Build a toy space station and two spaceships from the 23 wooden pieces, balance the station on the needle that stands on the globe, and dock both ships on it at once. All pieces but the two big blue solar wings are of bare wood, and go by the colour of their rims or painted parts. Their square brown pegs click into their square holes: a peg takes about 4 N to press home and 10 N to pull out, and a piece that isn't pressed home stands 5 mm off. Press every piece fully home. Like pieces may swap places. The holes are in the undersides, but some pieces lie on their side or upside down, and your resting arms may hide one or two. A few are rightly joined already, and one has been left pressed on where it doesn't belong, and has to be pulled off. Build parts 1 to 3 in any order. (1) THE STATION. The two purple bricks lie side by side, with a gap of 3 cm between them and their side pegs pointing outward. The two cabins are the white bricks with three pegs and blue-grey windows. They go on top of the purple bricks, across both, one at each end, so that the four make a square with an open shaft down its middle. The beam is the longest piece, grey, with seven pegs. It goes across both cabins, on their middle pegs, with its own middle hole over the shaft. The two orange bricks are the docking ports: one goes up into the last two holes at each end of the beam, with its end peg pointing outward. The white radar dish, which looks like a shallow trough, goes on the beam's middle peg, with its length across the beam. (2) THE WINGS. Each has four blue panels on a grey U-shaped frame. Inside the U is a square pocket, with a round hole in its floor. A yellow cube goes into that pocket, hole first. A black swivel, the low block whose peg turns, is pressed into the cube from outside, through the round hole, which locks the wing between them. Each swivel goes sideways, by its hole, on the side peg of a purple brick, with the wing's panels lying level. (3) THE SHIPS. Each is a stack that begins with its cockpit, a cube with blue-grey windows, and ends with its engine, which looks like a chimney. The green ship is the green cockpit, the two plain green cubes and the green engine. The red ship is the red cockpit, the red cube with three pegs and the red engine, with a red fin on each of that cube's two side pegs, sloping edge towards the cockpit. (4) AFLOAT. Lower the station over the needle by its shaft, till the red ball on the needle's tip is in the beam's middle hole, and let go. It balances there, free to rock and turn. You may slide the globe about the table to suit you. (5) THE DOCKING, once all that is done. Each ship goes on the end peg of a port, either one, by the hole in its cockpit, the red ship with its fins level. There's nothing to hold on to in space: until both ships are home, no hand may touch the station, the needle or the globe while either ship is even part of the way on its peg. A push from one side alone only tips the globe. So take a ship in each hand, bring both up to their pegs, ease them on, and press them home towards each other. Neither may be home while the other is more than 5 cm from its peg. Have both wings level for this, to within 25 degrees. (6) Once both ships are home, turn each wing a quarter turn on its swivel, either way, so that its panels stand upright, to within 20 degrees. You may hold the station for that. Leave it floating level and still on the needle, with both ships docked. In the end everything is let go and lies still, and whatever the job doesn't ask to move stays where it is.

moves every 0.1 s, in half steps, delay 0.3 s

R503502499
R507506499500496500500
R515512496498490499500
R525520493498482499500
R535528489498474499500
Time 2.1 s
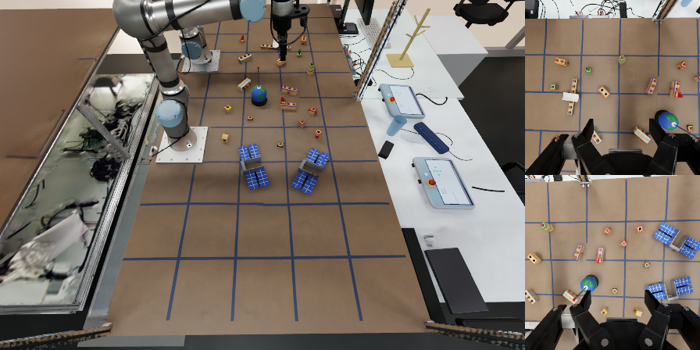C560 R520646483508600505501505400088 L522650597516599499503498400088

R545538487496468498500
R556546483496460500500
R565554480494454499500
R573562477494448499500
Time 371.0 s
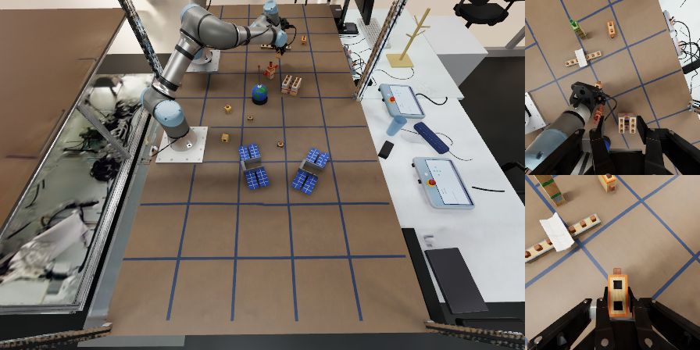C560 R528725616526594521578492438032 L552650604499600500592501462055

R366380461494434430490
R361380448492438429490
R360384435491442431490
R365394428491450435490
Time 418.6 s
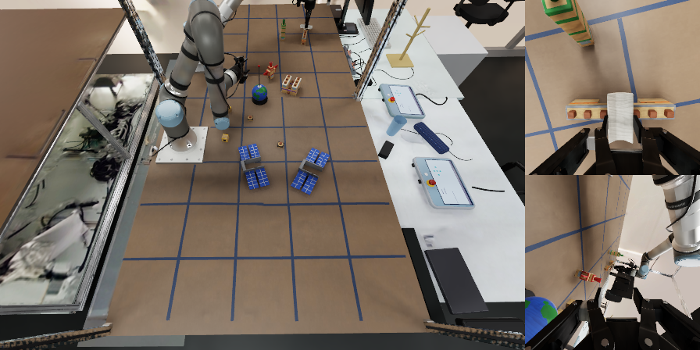C560 R478698548543520588485405529055 L583728701500600501520499598043

L498508499
L498508499
L498508499
L498508499
L497508501
L497508501
L497508501
L498508499
L498508499
L498508499
L498508499
L498510499
L498510499
L497510501
L497510501
L496510500
L496512498
L496512498
L500500500
hold
L500498500
L500496500
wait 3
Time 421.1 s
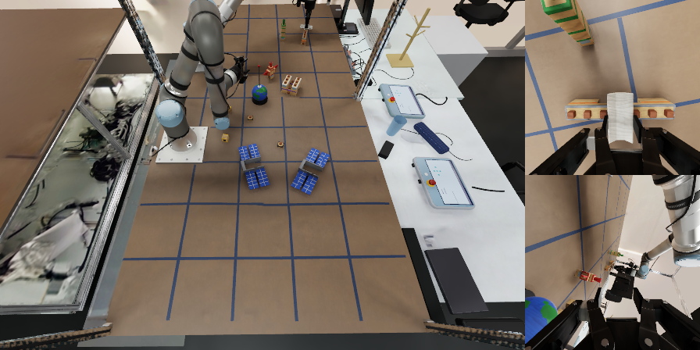C560 R478698548543520588485405529055 L583728701499600501520499598043

hold
hold
hold
hold
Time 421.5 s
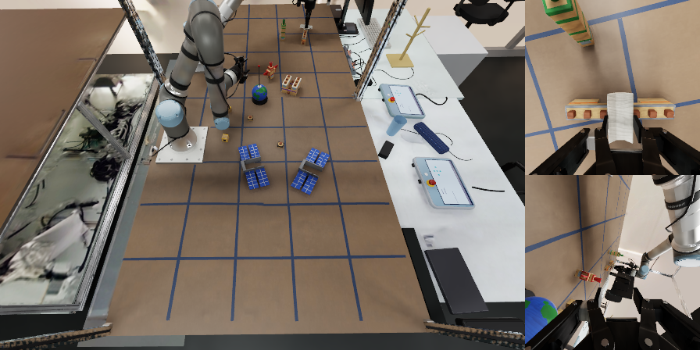C560 R478698548543520588485405529055 L583728701499600500520500598043

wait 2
L498500499501500498525
L498502499501500498525
L498500499501500498525
L500498500501500498525
L500498500500500500523
L500496500500500500508
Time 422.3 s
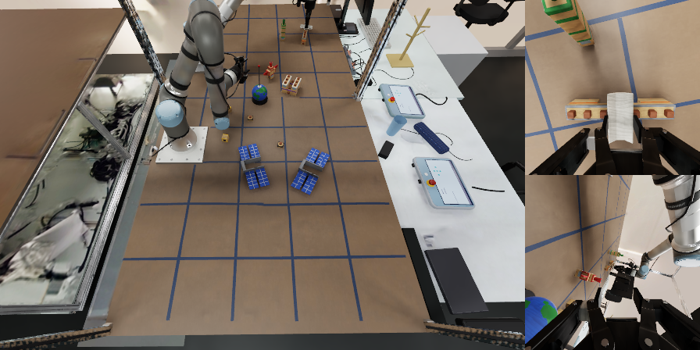C560 R478698548543520588485405529055 L583728701499600501520500598044

hold
hold
hold
hold
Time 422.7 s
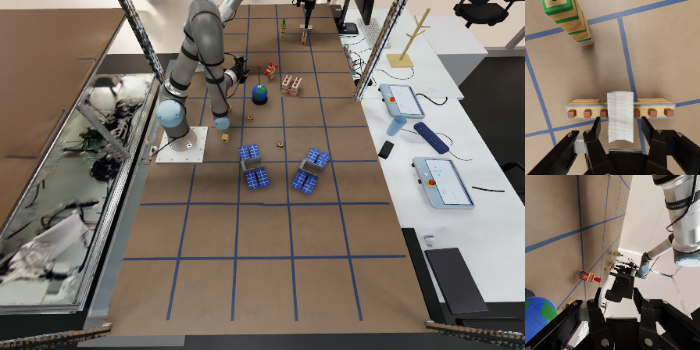C560 R478698548543520588485405529055 L583728701500600501520499598068

hold
hold
hold
L500468500
L500432500
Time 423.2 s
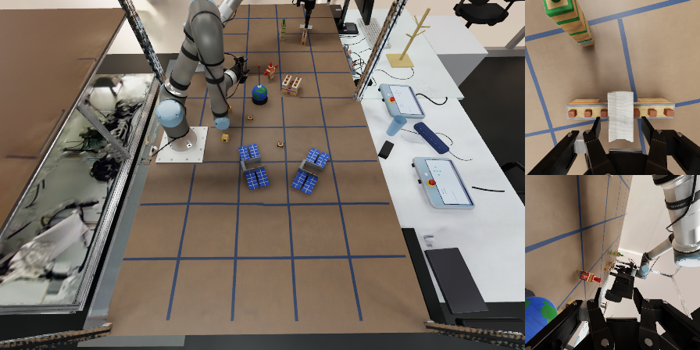C560 R478698548543520588485405529055 L583727701500600501520499598068

L500434500
L500446500
L500466500
L500482500
L500492500
L500496500
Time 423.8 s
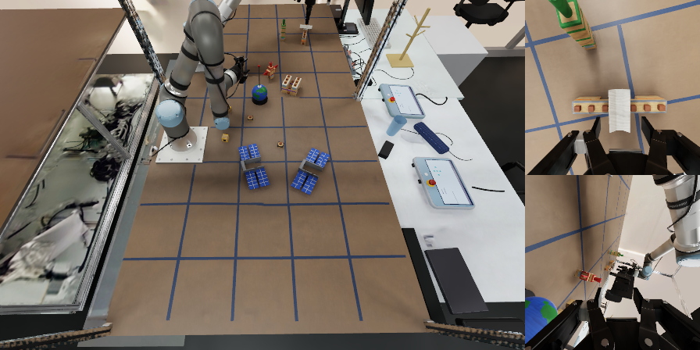C560 R478698548543520588485405529055 L583721701499600501520499598068

hold
hold
hold
hold
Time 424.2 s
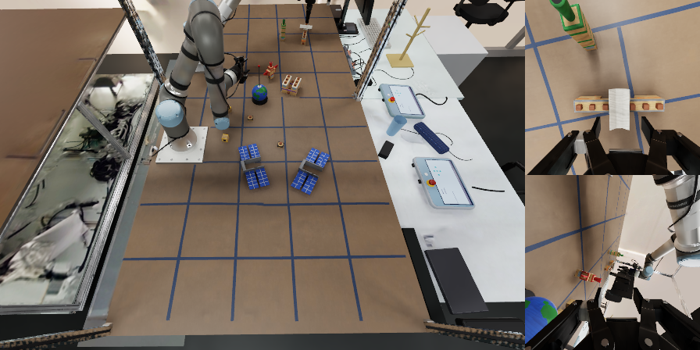C560 R478698548543520588485405529055 L583719701499600501520499598068

hold
hold
L497504501
L496506500498500499500
L496506500
L496504500
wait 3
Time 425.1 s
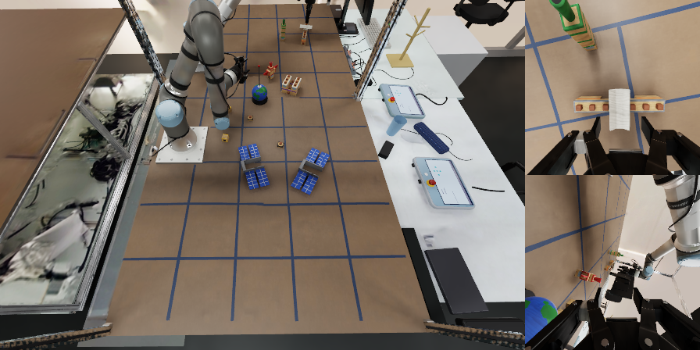C560 R478698548543520588485405529055 L582719701500600500520500598068

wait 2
L500508500
L497514501
L497524501
L497532501
L500536500
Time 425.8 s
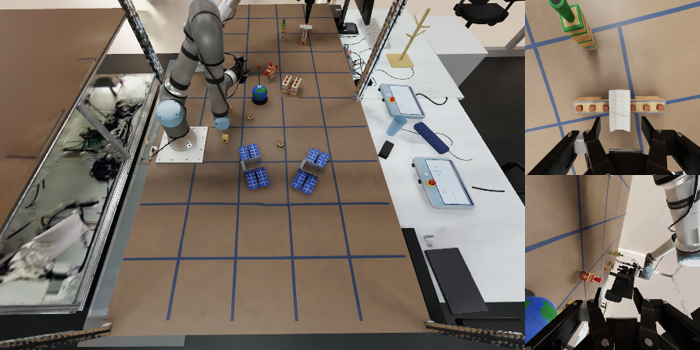C560 R478698548543520588485405529055 L582720701500600500520500598068

L500540500
L500540500
L500536500
L500532500
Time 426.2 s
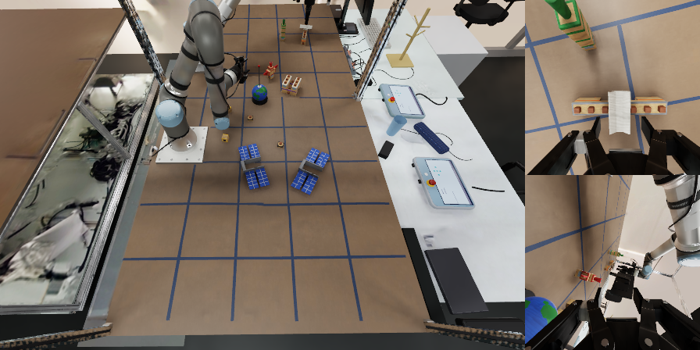C560 R478698548543520588485405529055 L582722702500600500520500598068

L498526499
L499522497
L499518497
L501514498499500502460
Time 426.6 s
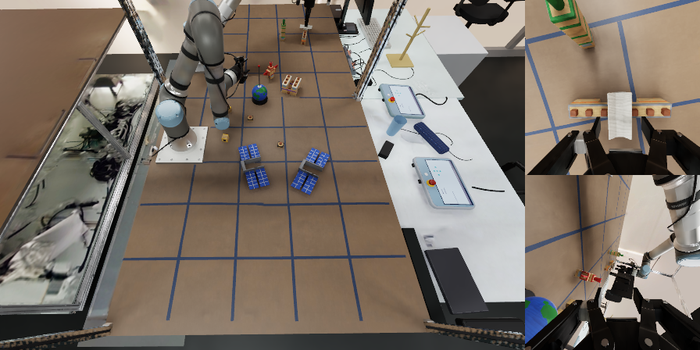C560 R478698548543520588485405529055 L582726702500600500520500598068

L501510498499500502460
L500508500499500502460
L500506500
L500504500500500500460
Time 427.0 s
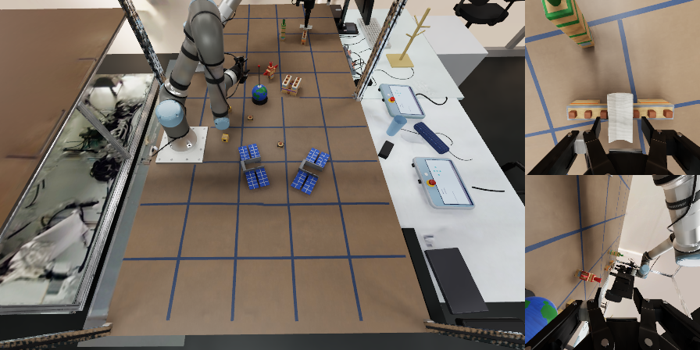C560 R478698548543520588485405529055 L582728702500600500520500598068

L500504500500500500460
L497502497500500500472
L497502497500500500472
L497500497500500500480
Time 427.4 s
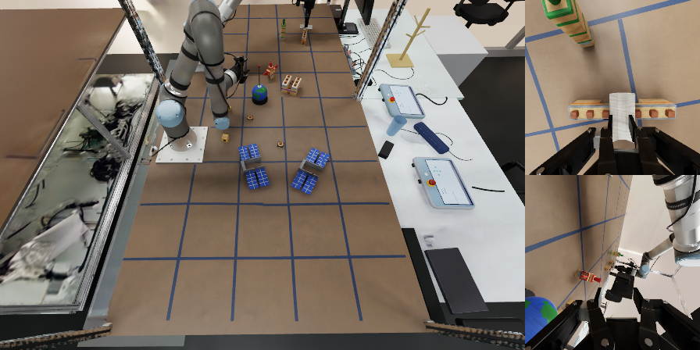C560 R478698548543520588485405529055 L582727701500600500520500598028

L495498496499500502493
L495498496
L497496497
L497496497
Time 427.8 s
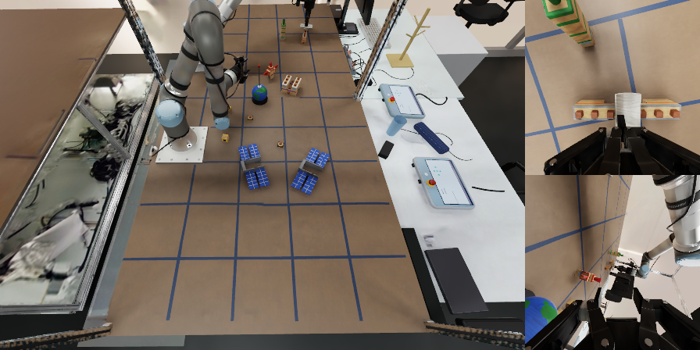C560 R478698548543520588485405529055 L582727701500600500520500598000

hold
hold
hold
hold
